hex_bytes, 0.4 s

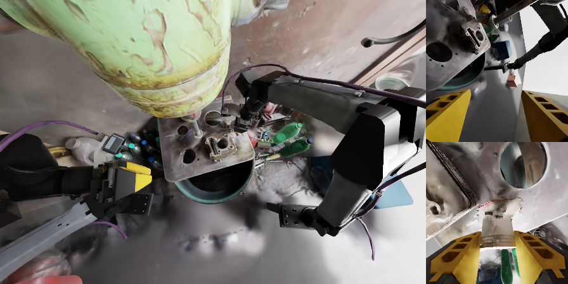R 97 493 286, -26 97 2, 18 2 98, 47. L -178 305 37, 87 48 14, 50 -81 -30, 78. Camera 551, -3 93 37, 100 3 0

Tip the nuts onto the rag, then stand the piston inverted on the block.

8A583477A7EE7CA7CFAE9800800800800800800287
